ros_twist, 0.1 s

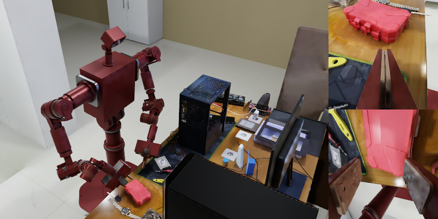R 383 -311 95, 15 51 -84, -25 -81 -54, 42. L 369 -151 67, 23 -78 -58, -96 -28 0, 0. Base. Camera 1139 -1100 1292, -45 69 -56, 83 55 0

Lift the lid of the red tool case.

right_twist: {linear: {x: 0.000, y: 0.000, z: 0.000}, angular: {x: 0.00, y: 0.00, z: 0.00}}
right_gripper: {position: 0.042}
left_twist: {linear: {x: 0.000, y: 0.000, z: 0.000}, angular: {x: 0.00, y: 0.00, z: 0.00}}
left_gripper: {position: 0.000}
cmd_vel: {linear: {x: 0.046, y: -0.018}, angular: {z: 0.00}}
